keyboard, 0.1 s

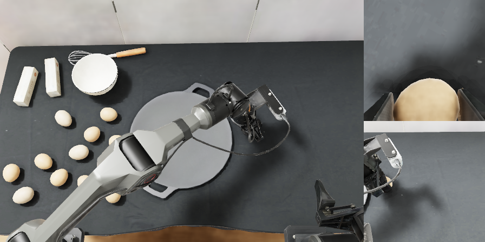R 304 605 116, -2 53 85, 100 -3 4, 100. L 172 839 351, 32 93 17, 48 -1 -88, 49. Camera 866, -2 92 38, 100 2 0

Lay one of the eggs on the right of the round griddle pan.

L> w1 x6
